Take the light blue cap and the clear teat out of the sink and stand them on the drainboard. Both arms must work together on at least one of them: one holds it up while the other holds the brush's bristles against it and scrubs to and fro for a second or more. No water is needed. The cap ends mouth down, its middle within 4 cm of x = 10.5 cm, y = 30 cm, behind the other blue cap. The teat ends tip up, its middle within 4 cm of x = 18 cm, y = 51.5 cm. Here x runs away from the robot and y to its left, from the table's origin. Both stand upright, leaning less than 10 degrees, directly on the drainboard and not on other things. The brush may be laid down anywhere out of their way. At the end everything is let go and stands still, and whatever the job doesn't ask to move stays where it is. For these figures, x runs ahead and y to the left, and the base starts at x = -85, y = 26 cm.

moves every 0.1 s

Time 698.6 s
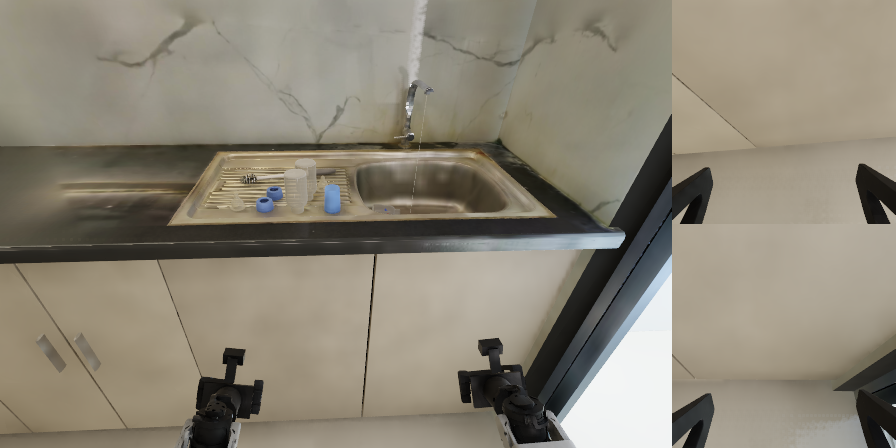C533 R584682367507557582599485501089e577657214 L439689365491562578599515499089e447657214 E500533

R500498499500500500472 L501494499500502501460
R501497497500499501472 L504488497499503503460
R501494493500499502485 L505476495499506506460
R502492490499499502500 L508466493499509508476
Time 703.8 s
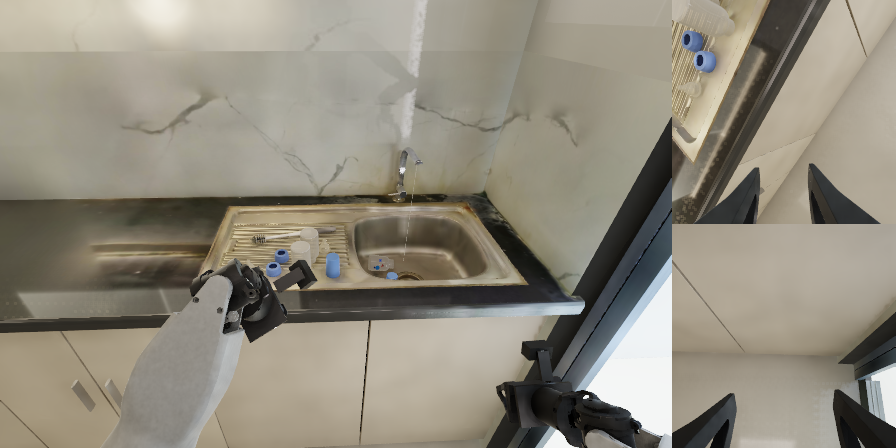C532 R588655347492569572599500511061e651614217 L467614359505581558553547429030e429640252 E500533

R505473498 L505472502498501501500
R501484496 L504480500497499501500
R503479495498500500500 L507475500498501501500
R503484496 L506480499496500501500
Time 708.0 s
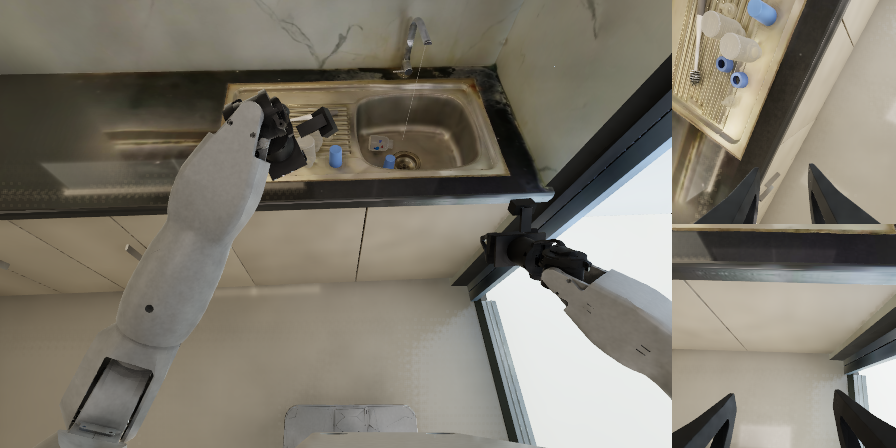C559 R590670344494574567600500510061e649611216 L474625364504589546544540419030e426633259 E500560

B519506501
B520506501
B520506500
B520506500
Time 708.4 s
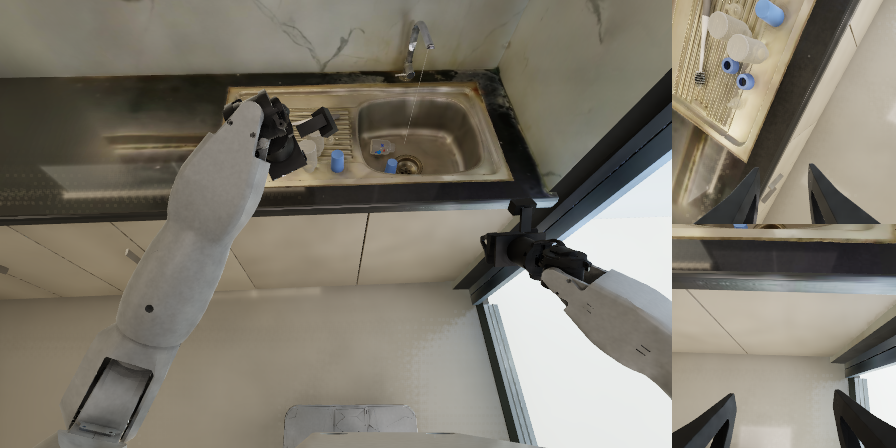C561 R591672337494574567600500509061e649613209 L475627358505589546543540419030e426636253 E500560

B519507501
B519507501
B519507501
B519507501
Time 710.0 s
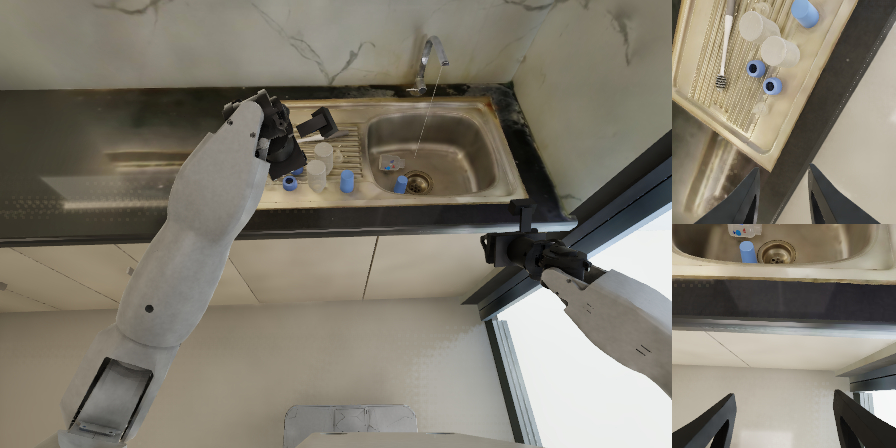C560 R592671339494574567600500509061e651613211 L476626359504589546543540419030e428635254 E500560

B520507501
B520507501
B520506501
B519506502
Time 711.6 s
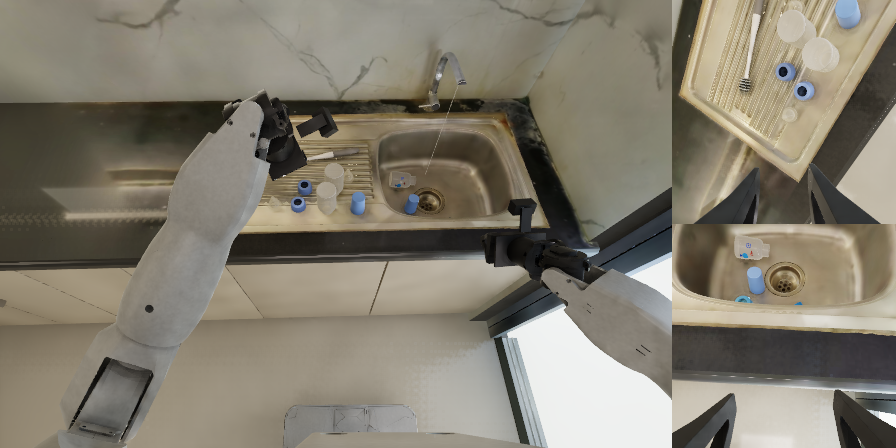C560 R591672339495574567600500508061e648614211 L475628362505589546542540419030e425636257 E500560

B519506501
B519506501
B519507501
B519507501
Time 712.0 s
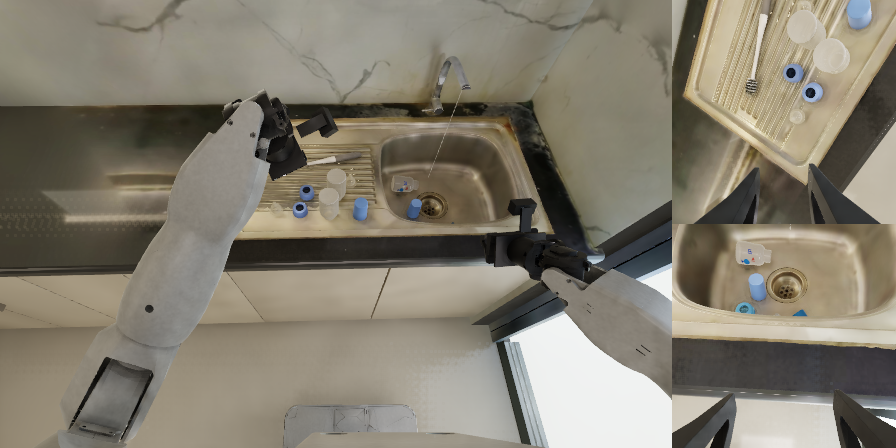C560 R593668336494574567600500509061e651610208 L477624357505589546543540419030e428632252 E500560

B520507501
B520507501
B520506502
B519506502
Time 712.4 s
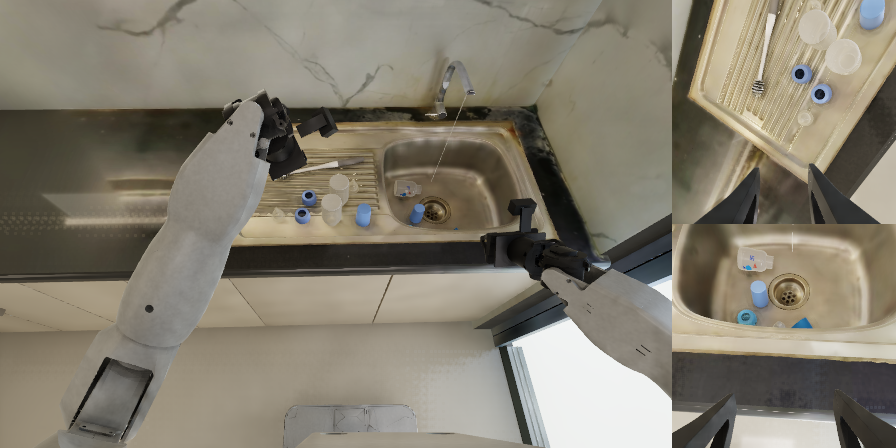C560 R591672340494574567600500509061e649613212 L475627361505589546543540419030e426636256 E500560

B519506501
B519506501
B519507501
B519507501
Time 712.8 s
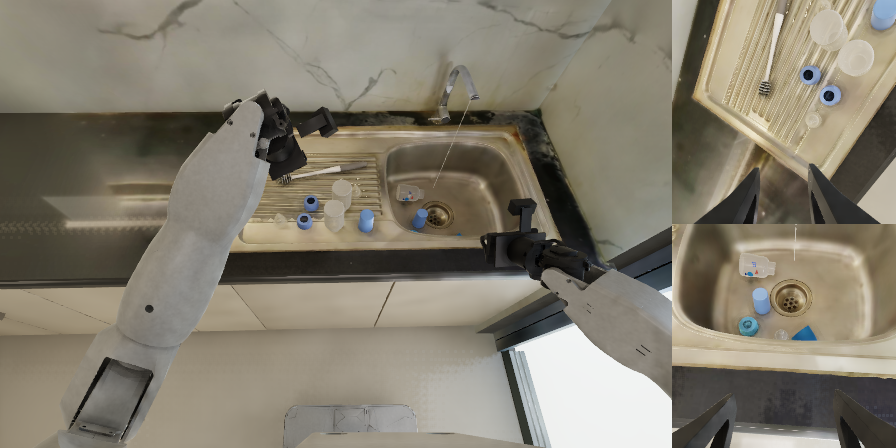C560 R588672339494574567600500509061e647614211 L472627359504589546543540419030e424636254 E500560

B520507501
B520507501
B520506501
B520506501
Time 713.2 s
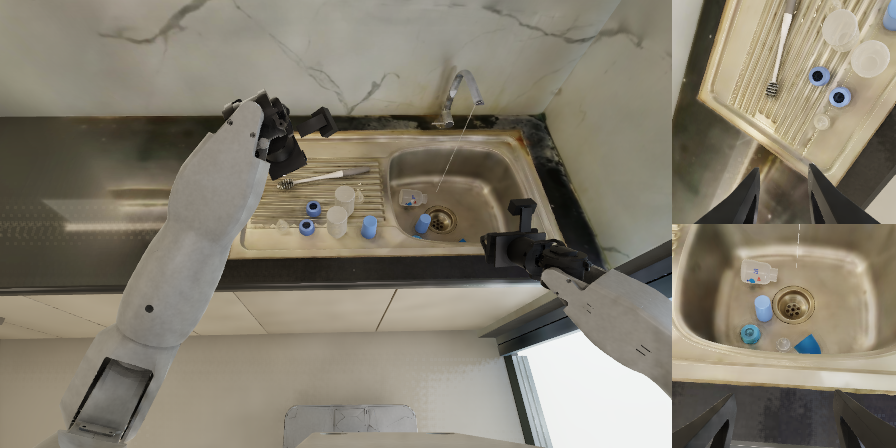C560 R593672337495574567600500509061e650614208 L477627358505589546543540419030e428636253 E500560

B519506501
B519507501
B519507501
B519507501
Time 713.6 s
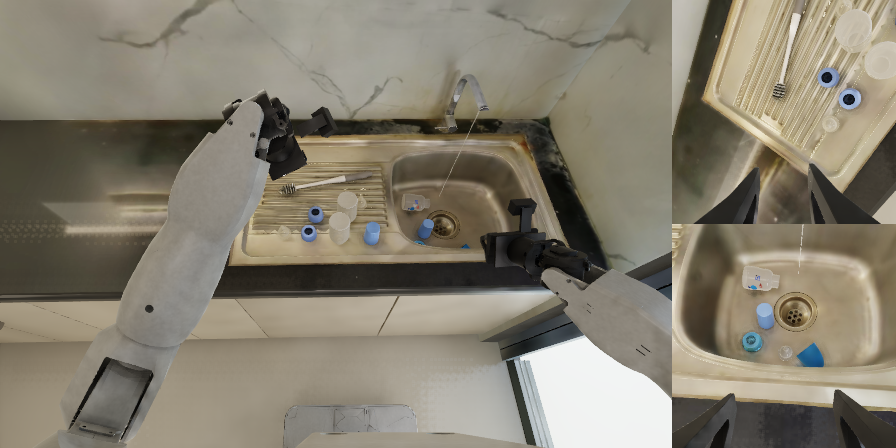C561 R593671336495574567600500508061e650613208 L477627358505589546542540419030e427635253 E500560

B519507501
B519506501
B519506501
B520506501
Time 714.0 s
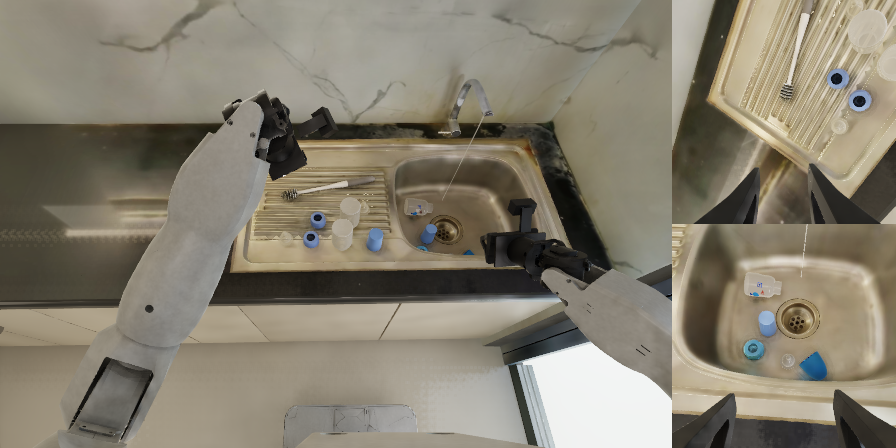C561 R592672337494574567600500509061e650614208 L476628358505589546543540419030e427636253 E500560

B520506502
B520507502
B520507501
B519507501
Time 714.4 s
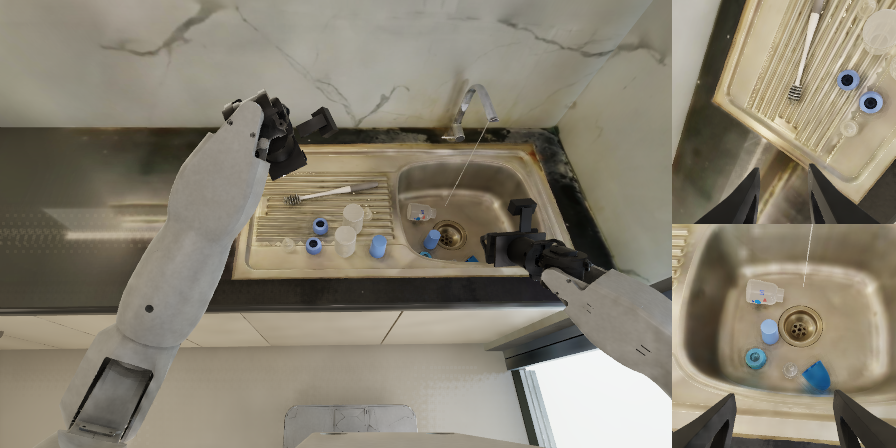C561 R591670337494574567599500510061e650611210 L474625357504589546544540420030e426634251 E500560

B519507501
B519506501
B519506501
B519506501
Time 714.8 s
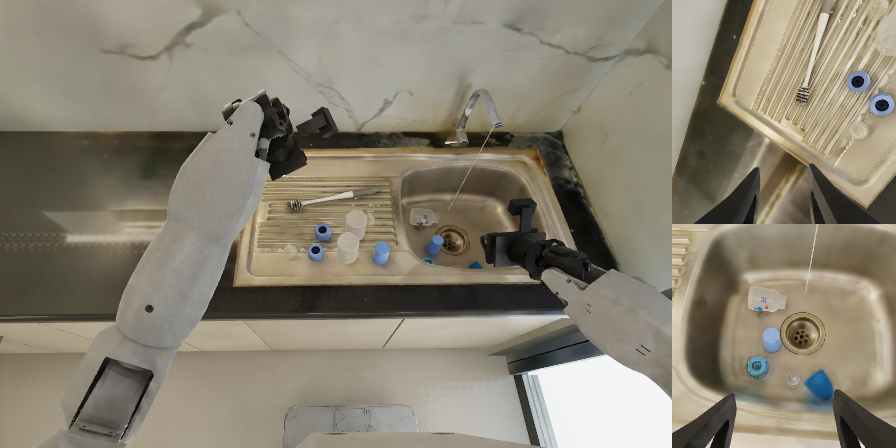C560 R591676338494574567600500509061e649617210 L475631359505589546543540419030e426640254 E500560

B519507501
B519507501
B520507501
B520506501
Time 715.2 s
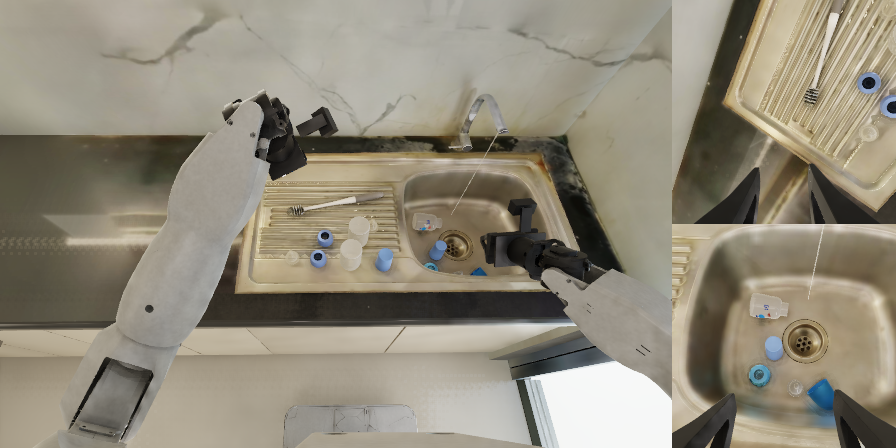C560 R591672344494574567600500509061e649614216 L475628365505589546543540419030e426636260 E500560

B520506501
B520506501
B519507502
B519507501
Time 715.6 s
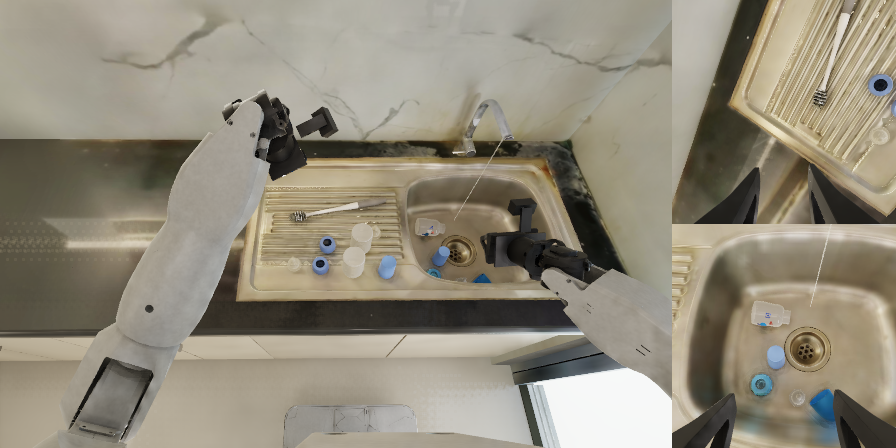C561 R595672339494574567600500510061e653613211 L478627359504589546544540419030e430636254 E500560

B519507501
B519506501
B519506501
B519506501
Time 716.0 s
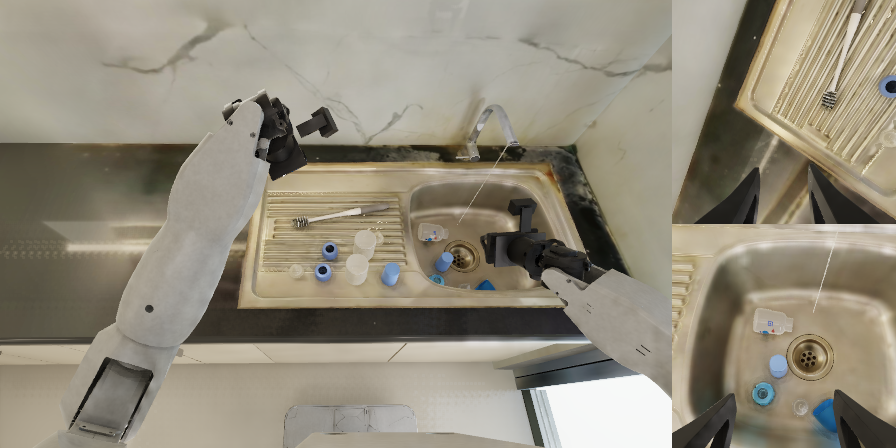C560 R595668336495574567600500509061e652610208 L479624358505589546543540419030e429632253 E500560

B519507502
B520507501
B520507501
B520507501
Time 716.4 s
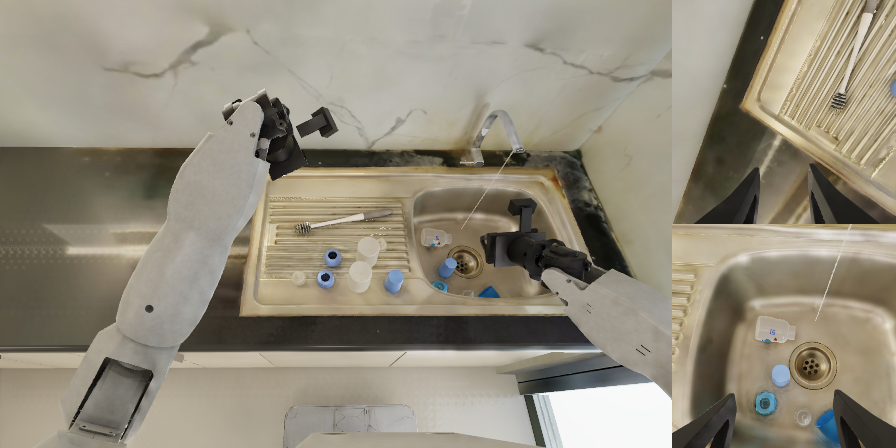C561 R591672335495574567600500508061e648614206 L476628357505589546542540419030e426636252 E500560

B515505501
B510503501
B505502501
hold
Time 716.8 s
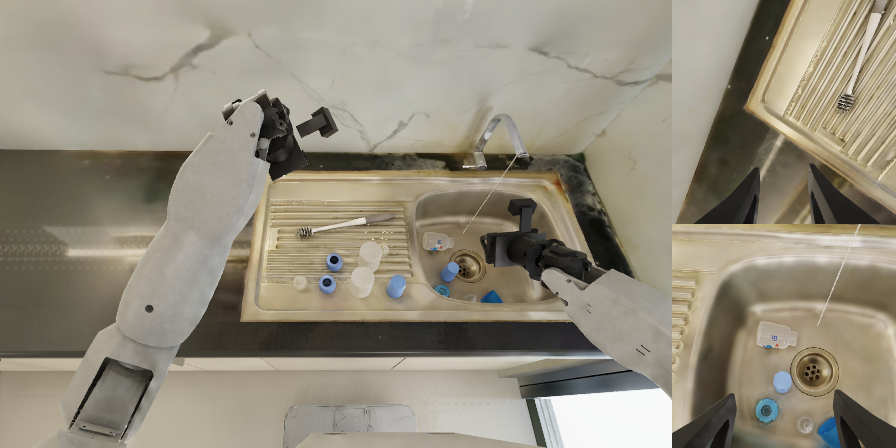C561 R595671335494574567600500510061e653612208 L478626356504589546544540419030e430635250 E500560

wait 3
L502500500e500499501
L508504502499503500500e500497503
L516510504498506500500e498496506
L524517505497509500500e497494508
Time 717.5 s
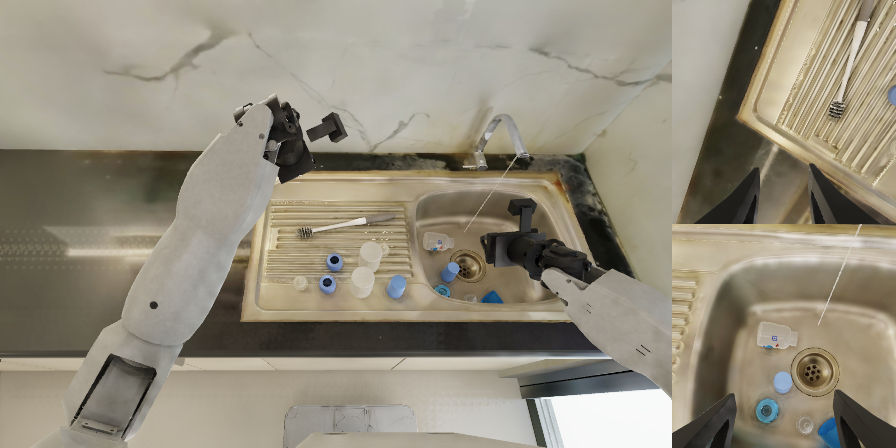C561 R595671335494574567600500510061e653612208 L484630356508590544539538416030e430634252 E500560

L526520508498510500500e496492511
L528525508497511500500e495490513
L530531507495512499500e494489515
L531535507495512499500e494487516
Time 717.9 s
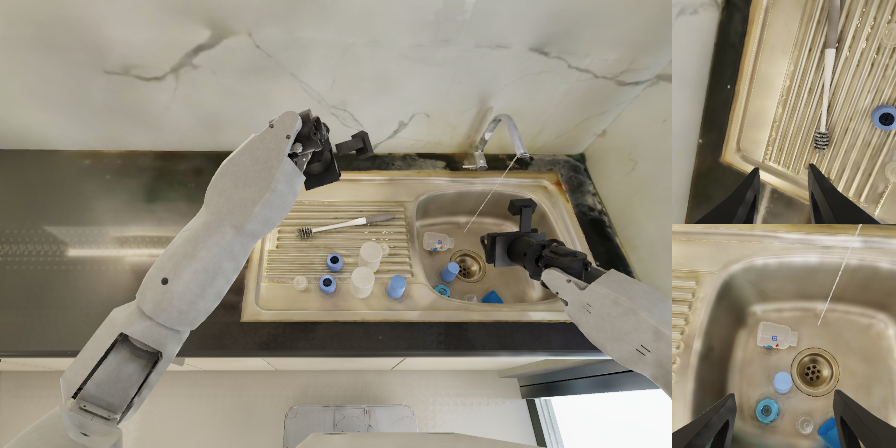C561 R595671335494574567600500510061e653612208 L499642358517591537525532409030e429631256 E500560

L529538506495511498500e493486517
L526540505495510498500e493485517
L520542504494508498500e492484517
L514544505494505498500e492484517
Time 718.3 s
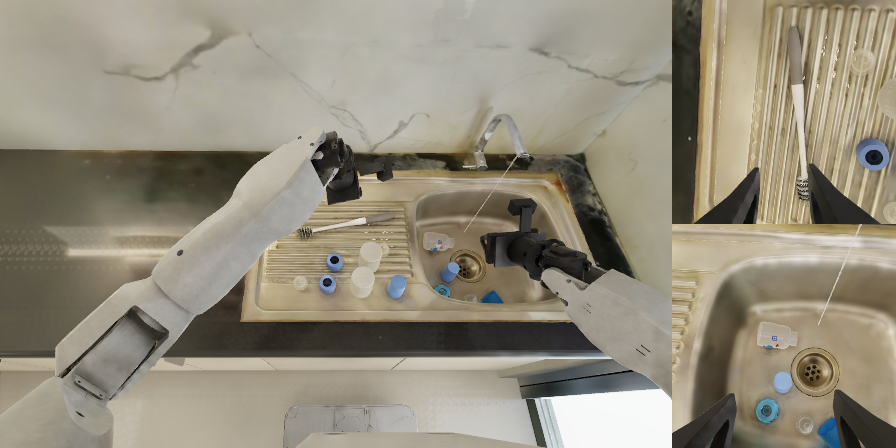C561 R595671335494574567600500510061e653612208 L512660358526593526512523403030e427627262 E500560

L508543506495503497500e491483516
L501542506495500497500e491483515
L494540507495498498500e490483514
L488537510496496498500e491484513
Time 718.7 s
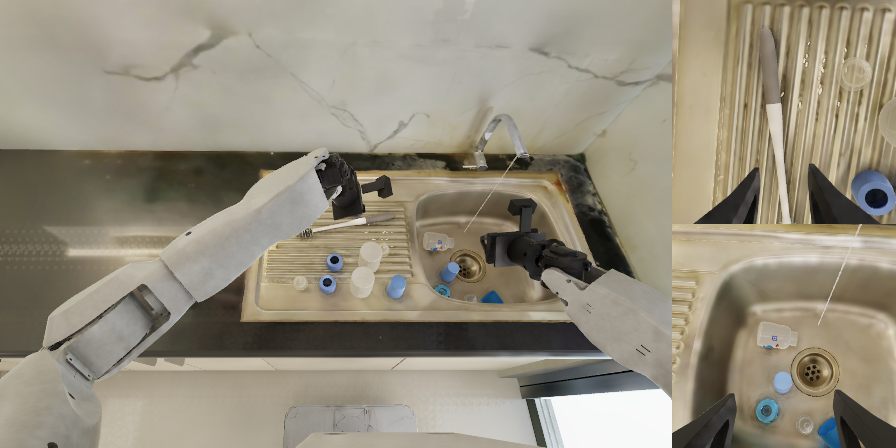C561 R595671335494574567600500510061e653612208 L515679358531593518512514402030e424621268 E500560

L484532512497495498500e492485512
L481528511498494499500e492486510
L480524512498494500500e493487509
L481518510499494500500e494489508
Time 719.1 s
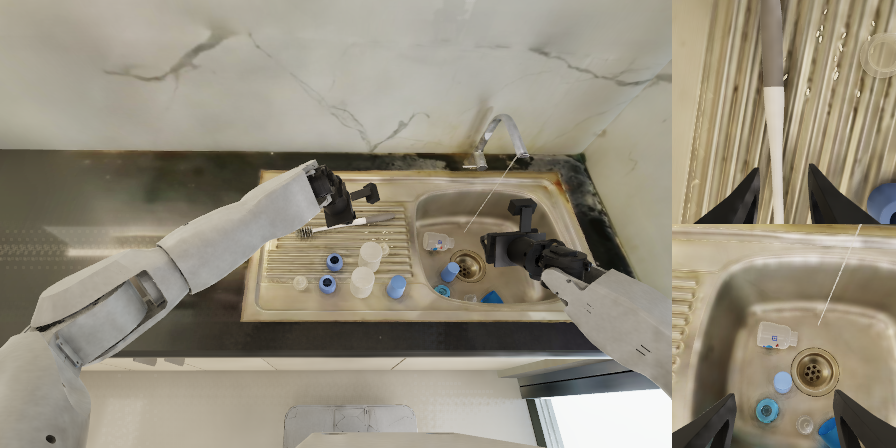C561 R595671335494574567600500510061e653612208 L510691360532593516520510403030e422617271 E500560

L484512510500495501500e495491506
L488506507500497501500e497494503
L494501505e499497502
L498498502
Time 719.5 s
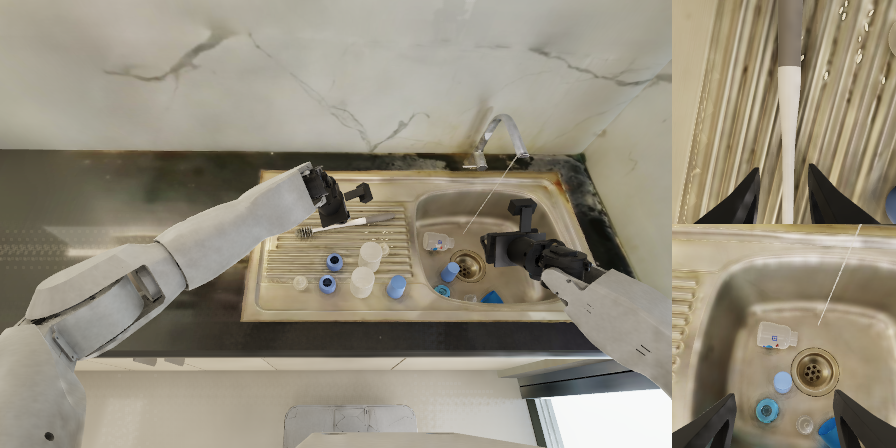C561 R595671335494574567600500510061e653612208 L506694362531594517523510403030e421616273 E500560

L499498502
L499498502
L498499501
L498499501
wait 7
R499503502498500500500
R499507504497499500500
R497516509493499499500
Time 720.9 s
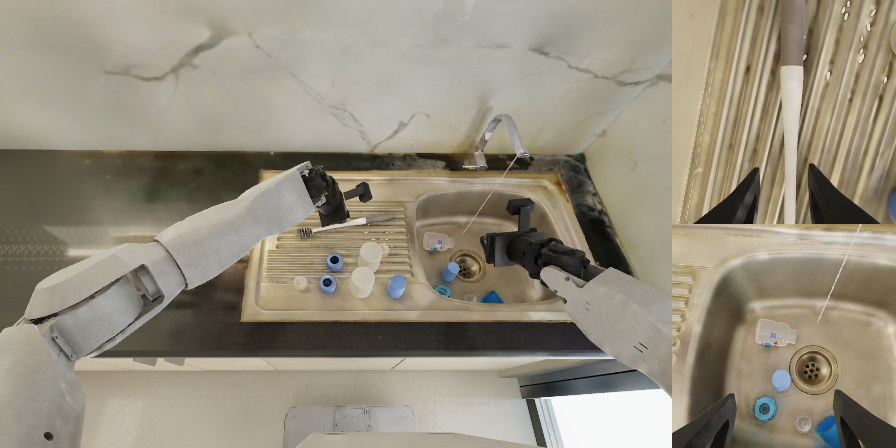C561 R595673336494576565599498511061e652613210 L506694362531594517523510403030e421615273 E500560

R495524512490499498500
R491529516488498498500
R491529518487498499500
R494521518490499499500e490505534
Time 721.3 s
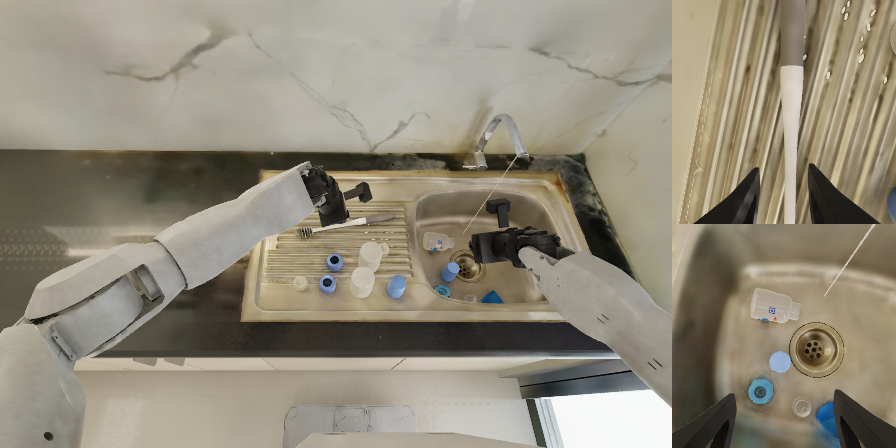C561 R593687340496587549599497514061e646619219 L506694362531594517523510403030e421615273 E500560

R493521518491499499500e491501536
R496524519489498497500
R501520519490500497500
R494521516492500499500e488500533
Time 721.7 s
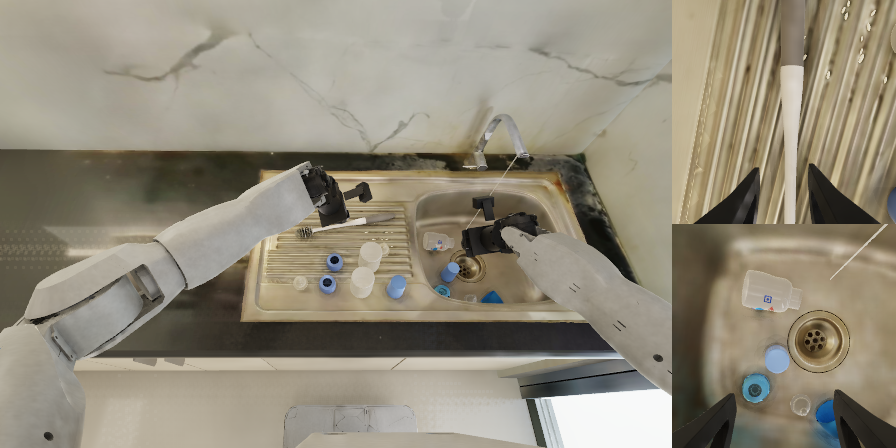C561 R593697345499593536599495516061e641621232 L506694362531594517523510403030e421615273 E500560

R491528511491498500500e490497534
R496529508491499499500
R502525510495500498500
R498527506496500500500e492497521
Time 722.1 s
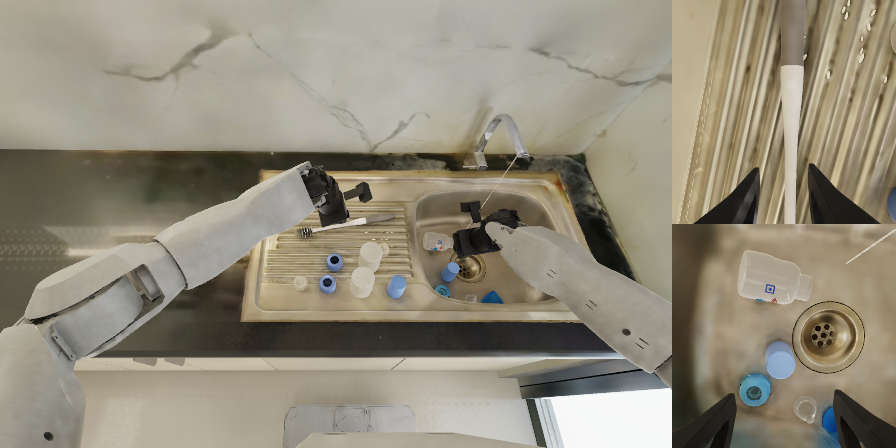C561 R592709347499597526598496518061e637621240 L506694362531594517523510403030e421615273 E500560

R496530500495500500500e494494522
R498517501
R500508507500500500500
R499510505
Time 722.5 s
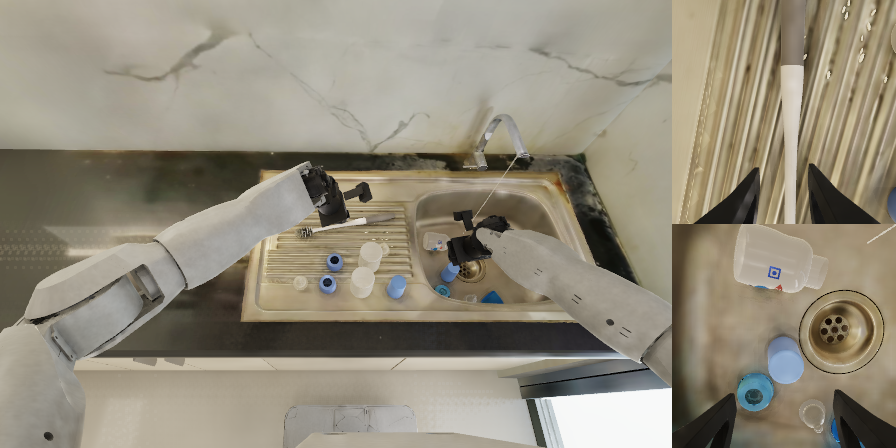C561 R589718348500598522598497517061e632621247 L504695366531594517522510403030e418616277 E500560

R499513502499500500500e499493514
R496514497e500491514
R499508501
R503500510501501500500
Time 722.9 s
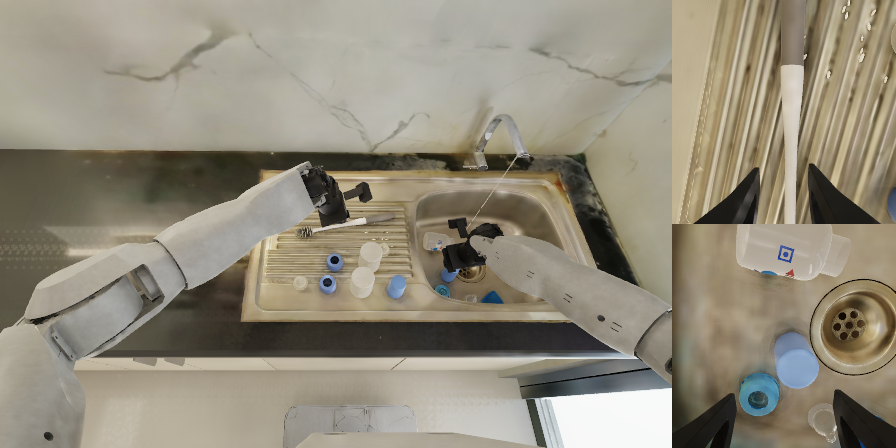C561 R588725345499598519598498518061e632620250 L504695366531594517522510403030e418616277 E500560

R502502507
R500505501e500493510
R495506499e500492511
R498504501499500500500
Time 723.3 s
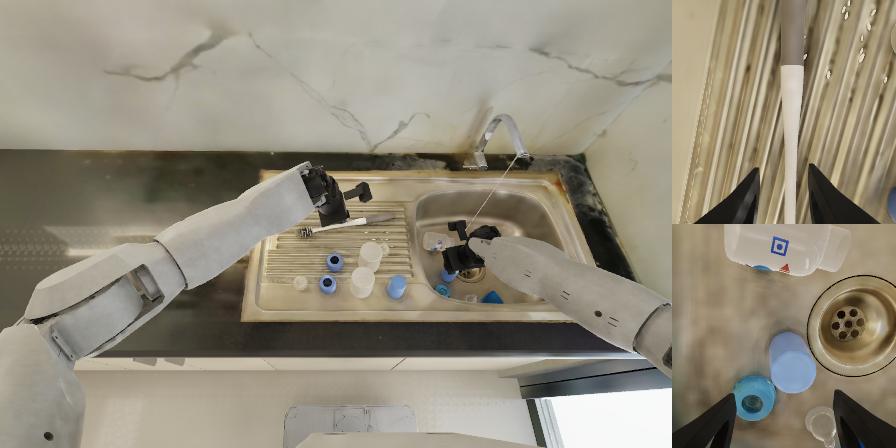C561 R588728344499598518598497518061e632618253 L504695366531594517522510403030e418616277 E500560

R500497508
R500497506
R498498502
R497499501
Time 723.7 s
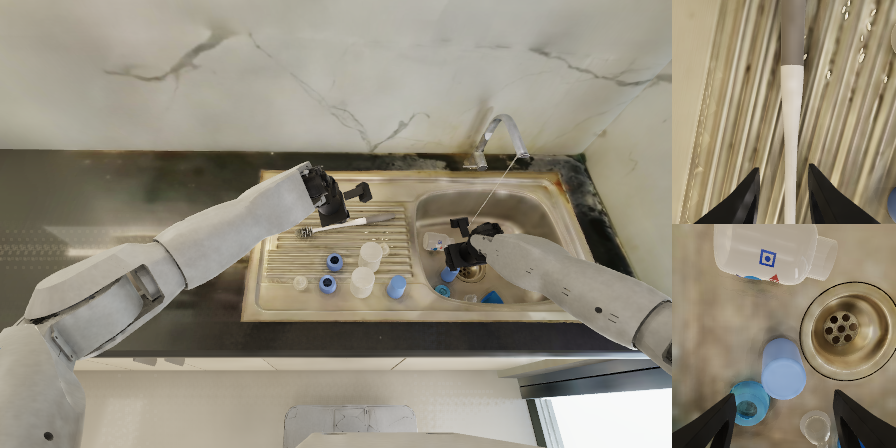C561 R590727346500598518599497517061e631618254 L504695366531594517522510403030e418616277 E500560

R497499501
R497499500
R497499501
R498499501
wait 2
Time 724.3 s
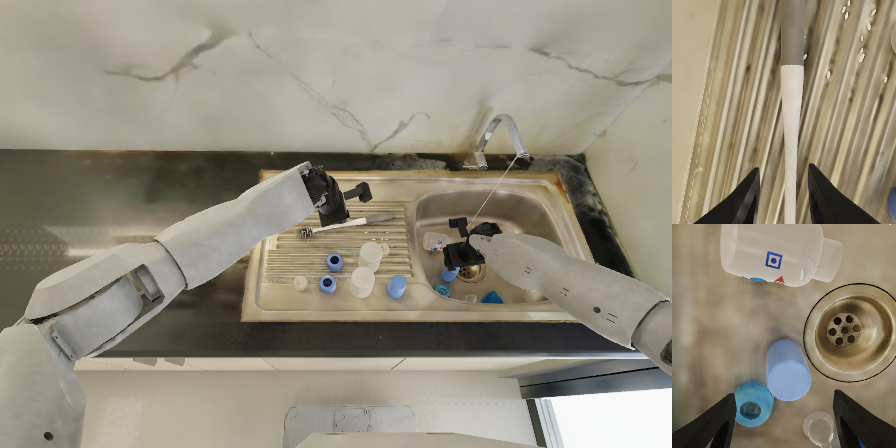C561 R589727347499598518598497517061e631618254 L504695366531594517522510403030e418616277 E500560

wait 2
R501502500 L500501500
R501505499 L500504500
R501507499 L501506500
R500507499e500495507 L502506500
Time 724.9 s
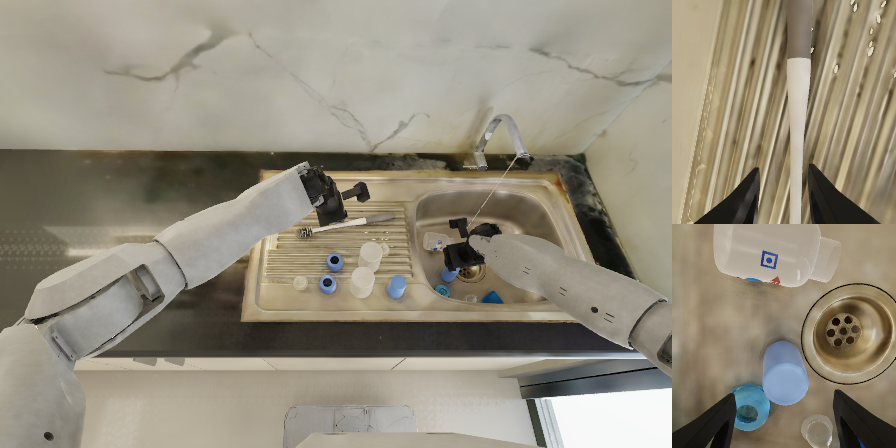C561 R590729346500598518598497517061e630618254 L503696367531594518523511403030e418616277 E500560

R499508499e500494508 L503506499
R501504502 L504507498
R503502505 L503507498
R501504503 L503507498
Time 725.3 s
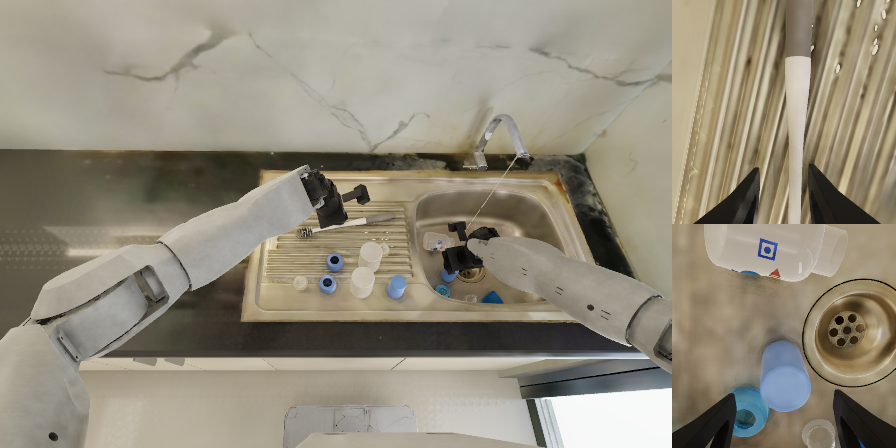C561 R590732346500598518598497517061e630618256 L503699367531594517523511403030e419617277 E500560

R499507500 L503506498
R499507499 L503506499
R499508498e498496507 L503507499
R500508498e499495508 L503507499
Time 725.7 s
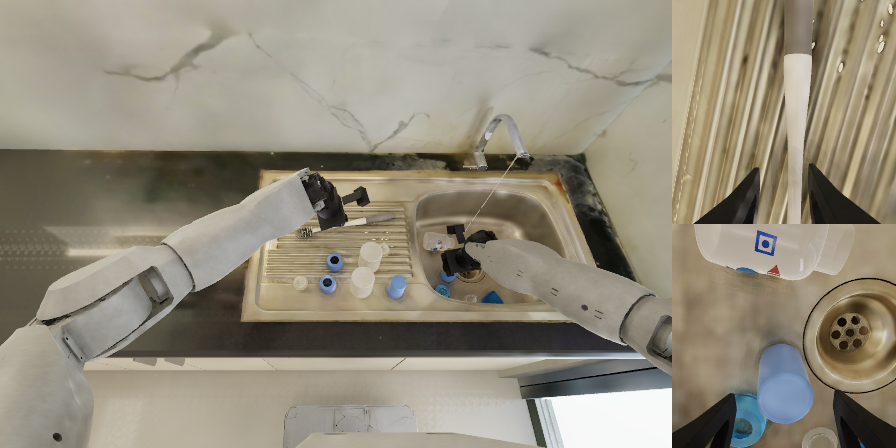C561 R590736345500598518598496518061e629618258 L503701367531594517523511403030e420618277 E500560

R501505501 L503507498
R500502505 L503506498
R500504503 L503506499
R500507500 L503507499
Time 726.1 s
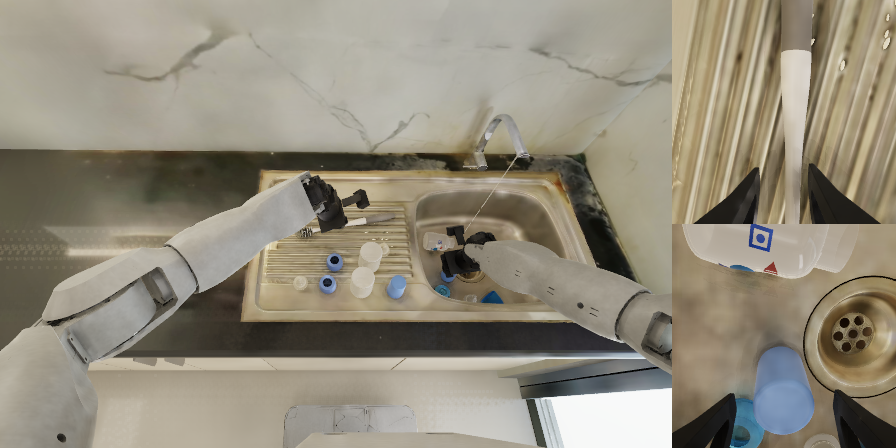C561 R590738346500598518598497517061e628618259 L503704367531594517523510403030e422619277 E500560

R500508499 L503507498
R500507499 L503506498
R499504498 L503504499
R499502499 L502501499
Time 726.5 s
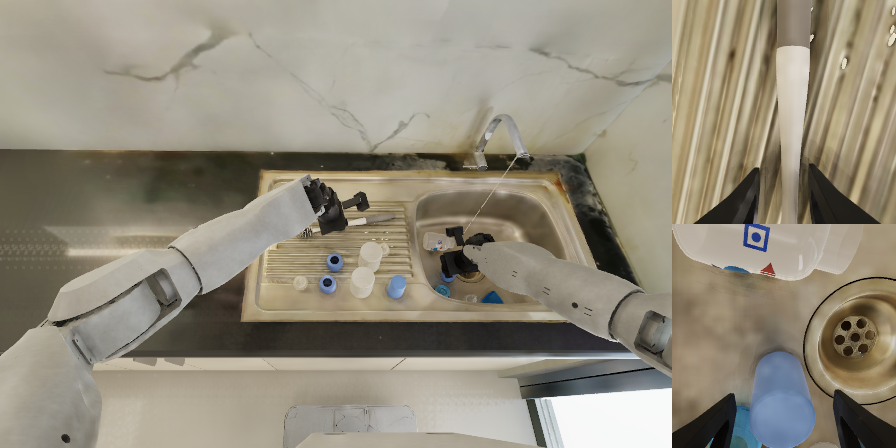C561 R590740346500598518599497517061e626619260 L504706366531594517523510403030e423619277 E500560

Re501496503 L502499500
Re501496503 L503499500
L503499499
R501497503 L503499499
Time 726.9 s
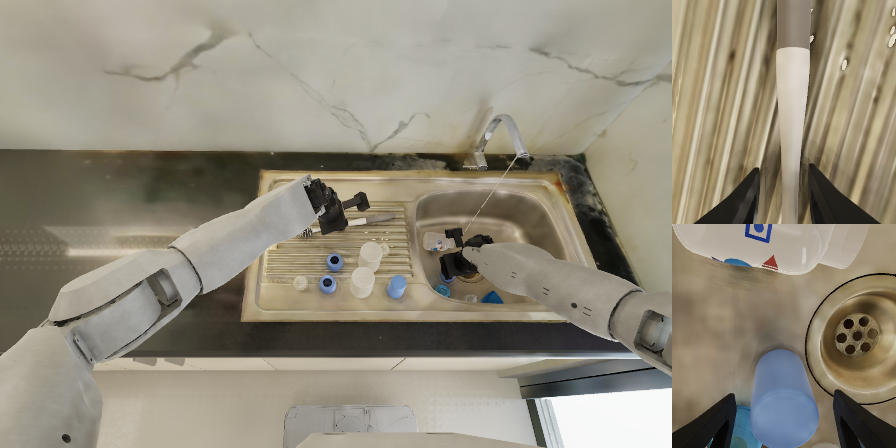C561 R590740346500598518598497517061e626618260 L504706367531594517523510403030e423619277 E500560

L502499499
R500500498
R501500498
hold
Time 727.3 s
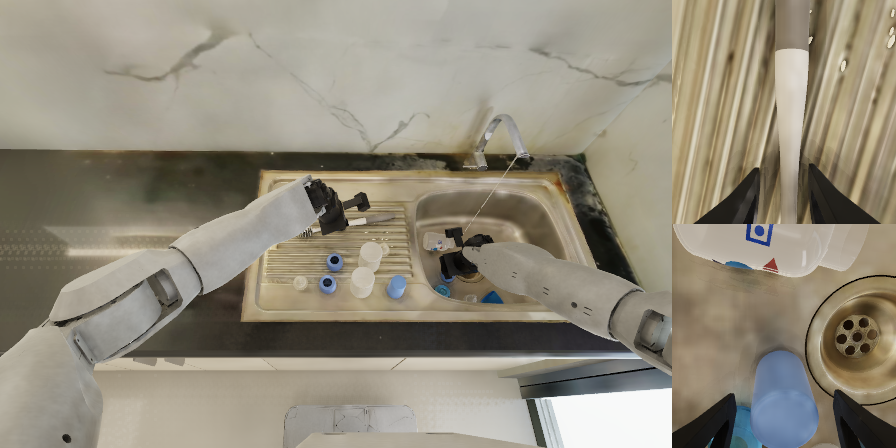C561 R590740346500598518598497518061e626618260 L504706366531594517523510403030e423619277 E500560

hold
hold
R500499500500500500460 L500499500500500499470
R500499500500500500460 L500499500500500499470
R500499500500500500460 L500500500499500500485
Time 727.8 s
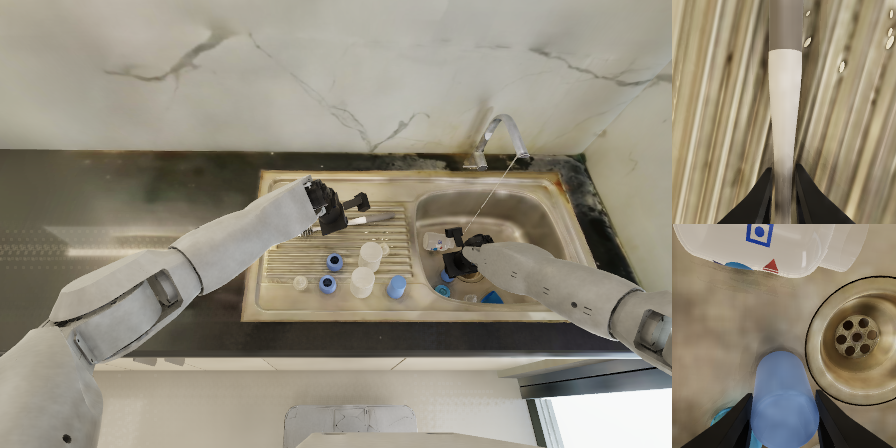C561 R590740346500598518598497518038e626618260 L504706366531593517522510403015e423620277 E500560

R500499500500500500462 L499499500499500500486
R500499500500500500462 L500498501500500500486
R500499500500500500463 L499499500500500500486
R500493500 L500494499500500498490
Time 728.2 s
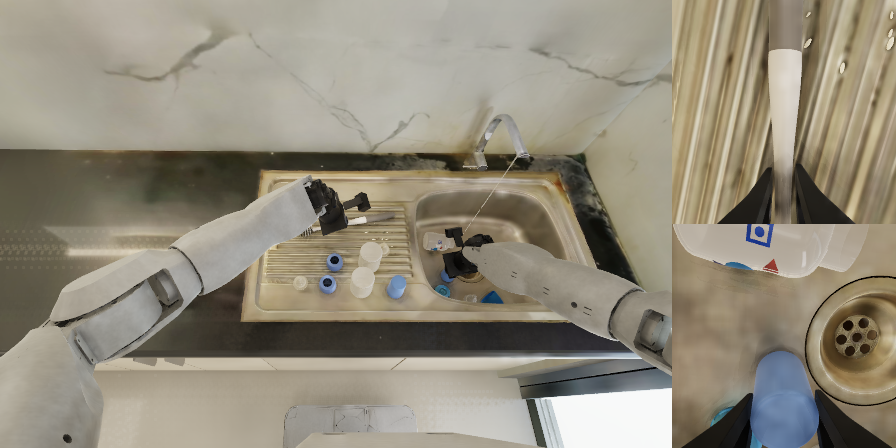C561 R590740346500598518598497518038e627618260 L504706366531593517522510403014e422620276 E500560

R500487500 L499489500501500497490
R500472500502500501490 L499479498501501494490
R504459501 L498469498502501491490
R508447501504500500490 L497458499503501488490
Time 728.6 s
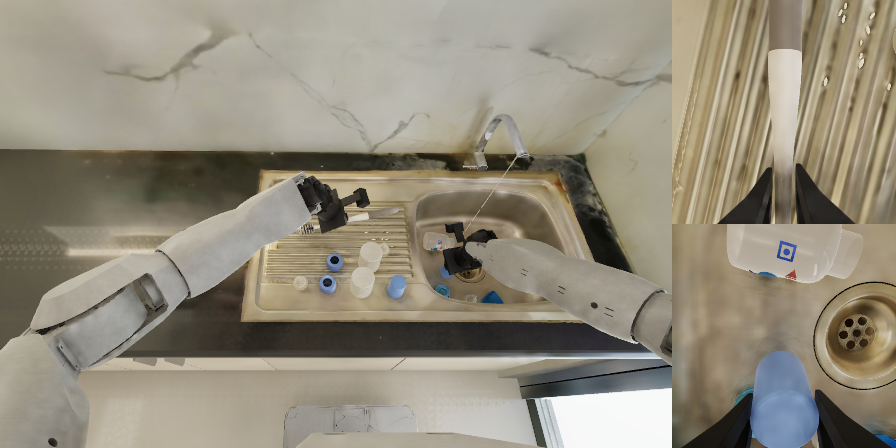C561 R588729346498598521598498518038e633613258 L506698365541589518522510403014e417619274 E500560

R509442501504500499490 L496452497503501487490
R506442498505497501490 L499453496501499486490
R503443497507494502490 L502457496500498486490
R501446495509490503490 L507466495497496487490
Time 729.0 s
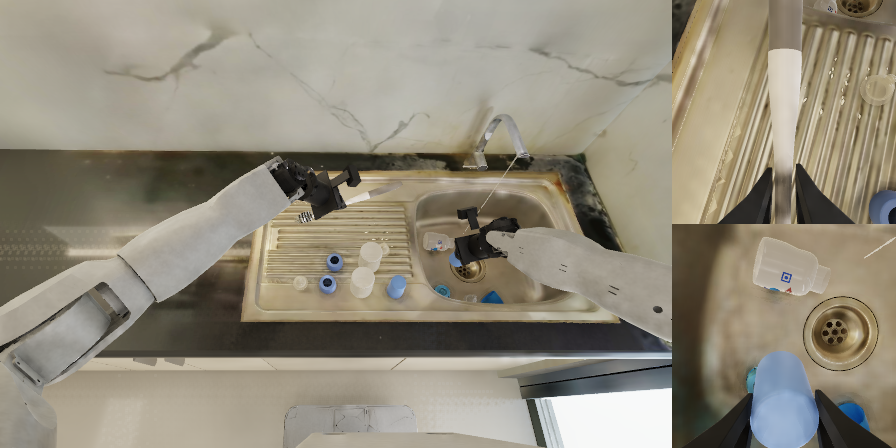C561 R587707345494596529597499524038e646603252 L506678366557579522527507404014e409617270 E500560

R503448494510487504490 L511471494494495487490
R504453495509487504490 L515477494492494488490
R505458495509488503490 L515482495492494490490
R503469496507491503490 L514486497494495493490
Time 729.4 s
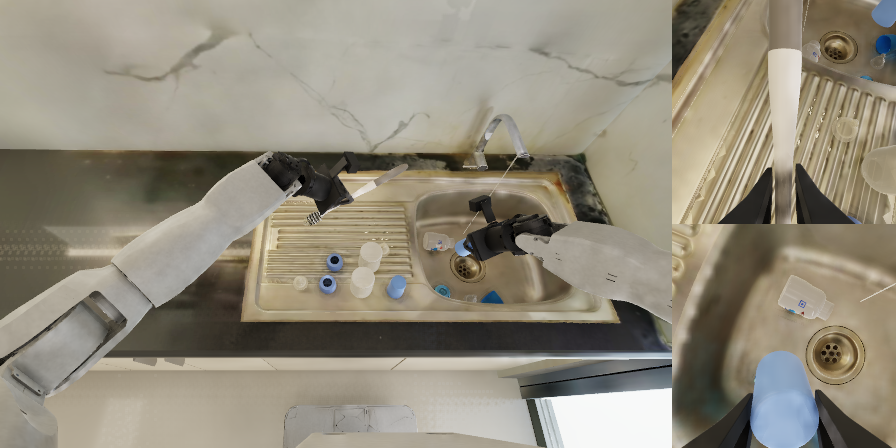C561 R587689343482590539591501541038e656592246 L510670365567572519534493406014e409619267 E500560

R499470494507489504490 L516483497494495491490
R495467493508486505490 L519478497492493489490
R493468492509485505490 L520476497491491488490
R495472494509485505490 L522478496491491488490
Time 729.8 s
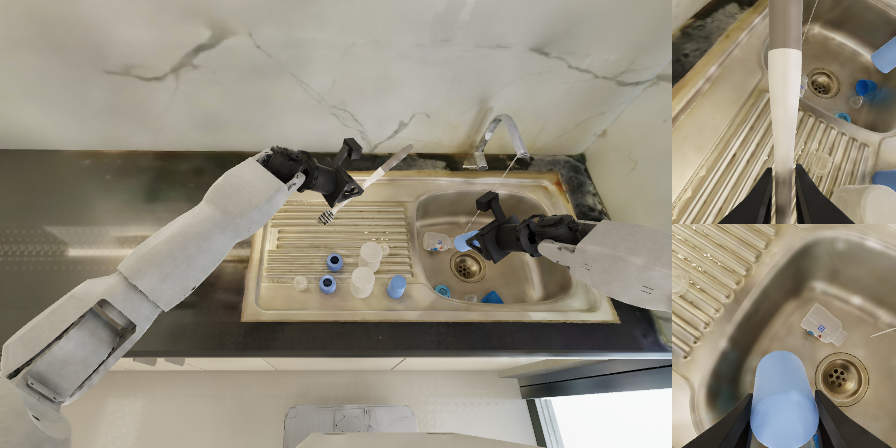C561 R582677341466583544581502559038e661585241 L516661365575563520543477413014e413623265 E500560

R492476493509484506490 L524482493492491488490
R491477492508484506490 L525486492493490490490e514515488
R487479493508485506490 L528489490493488491490e517516485
R483481495508485507490 L528489490494487492490
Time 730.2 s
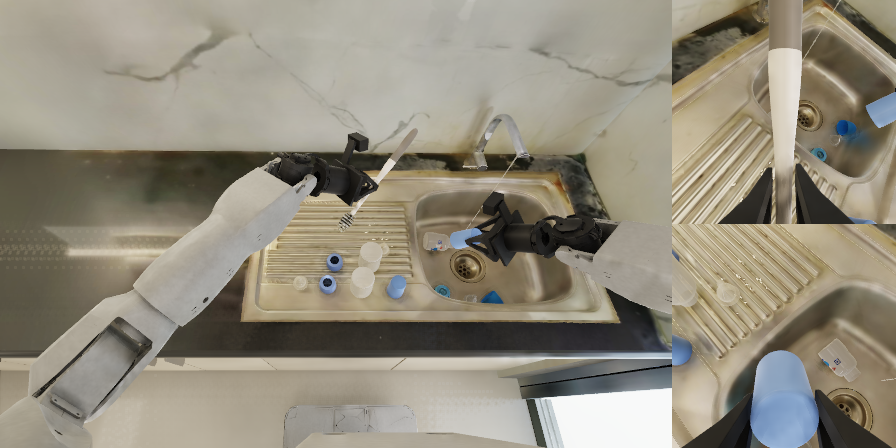C561 R577669338448574543565501576038e664580238 L524656364578556529554464424014e419630259 E500560

R474486496507485508490 L530488490495487491490
R469491497506485508490 L532491488494487491490
R466494499506486508490 L530493488494488492490e525517482
R465497500505488508490 L527492489495490493490e518510487
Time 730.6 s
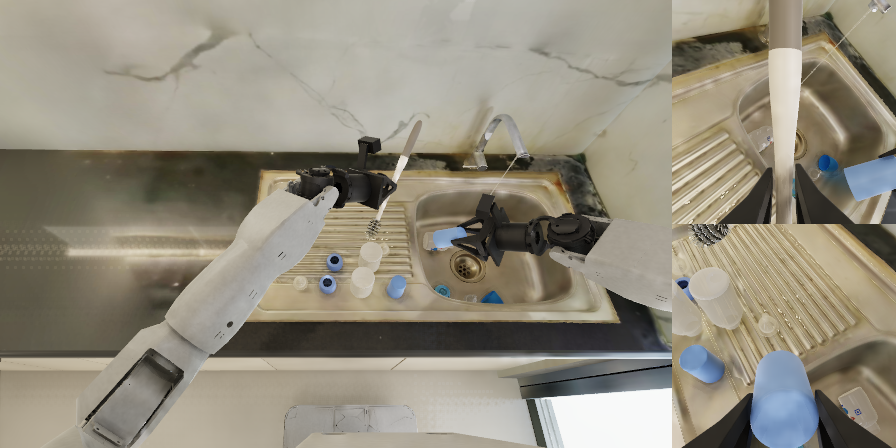C561 R565666336432563537548500588038e663582240 L534654360577551539563452439014e430639251 E500560

R470498500503490507490e490517508 L519490493497492495490
R483499500502495504490e493512503 L507491501500494497490
R487502499501497503490 L510492498499496496490e502500500
R486504494500495503490 L510494497498496497490e499498502
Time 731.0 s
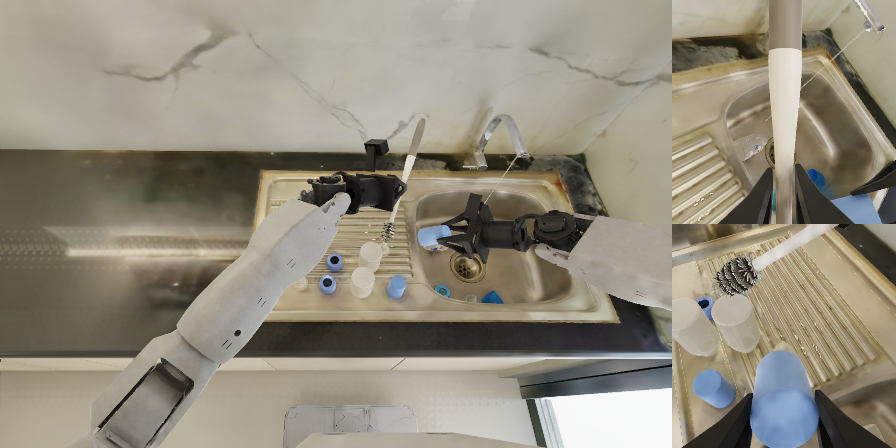C561 R558665336425558532540500592038e660586242 L539652359576548544565447446014e434641249 E500560

R487501499502495503490 L507494499499496498490
R486499500502496503490 L505493501500496498490
R489499499501497502490 L505493500500497498490
R491500499501497502490 L509494496499498498490e498497502
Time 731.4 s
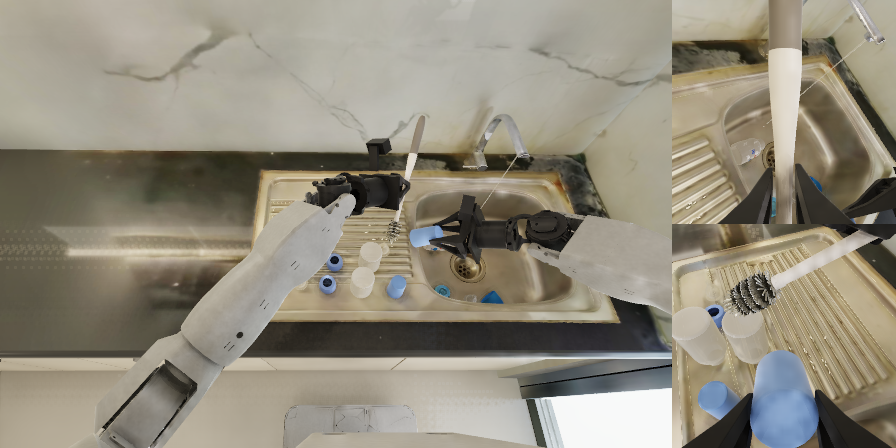C561 R554664336421554530535500594038e659588244 L540651360574547548567445450014e435641248 E500560

R492500500501497502490 L507495498499498498490e496496504
R491500500501497501490 L505495499500498498490
R492500499501497501490 L500493503500497499490
R494499499 L501495501
